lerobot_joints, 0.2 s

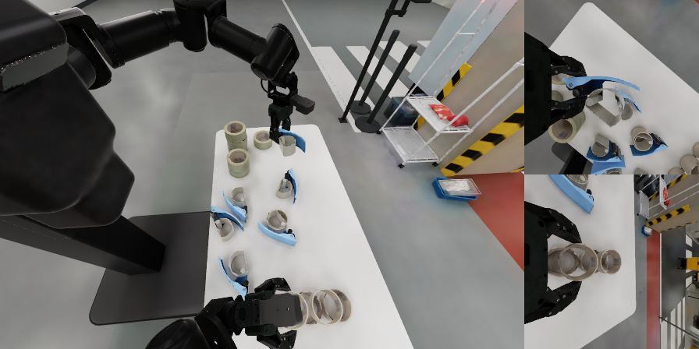R joints -1 -37 3 -115 -70 63 -40, 492 -299 89, 64 0 -77, 0 -100 0, 82. L joints -95 42 -104 -80 59 70 -37, 527 290 165, 5 -9 -99, -75 -66 3, 41. Camera 403 -301 717, 5 60 -80, 100 -7 0
{"right_j1.pos": -0.7, "right_j2.pos": -36.8, "right_j3.pos": 2.6, "right_j4.pos": -114.6, "right_j5.pos": -70.3, "right_j6.pos": 63.5, "right_j7.pos": -39.8, "right_grip.pos": 87, "left_j1.pos": -94.9, "left_j2.pos": 42.1, "left_j3.pos": -104.4, "left_j4.pos": -80.0, "left_j5.pos": 58.6, "left_j6.pos": 69.8, "left_j7.pos": -37.1, "left_grip.pos": 43}

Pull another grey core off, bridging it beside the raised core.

{"right_j1.pos": -0.7, "right_j2.pos": -36.8, "right_j3.pos": 2.6, "right_j4.pos": -114.6, "right_j5.pos": -70.3, "right_j6.pos": 63.5, "right_j7.pos": -39.8, "right_grip.pos": 43, "left_j1.pos": -99.2, "left_j2.pos": 41.7, "left_j3.pos": -120.1, "left_j4.pos": -84.6, "left_j5.pos": 39.5, "left_j6.pos": 52.8, "left_j7.pos": -54.6, "left_grip.pos": 0}
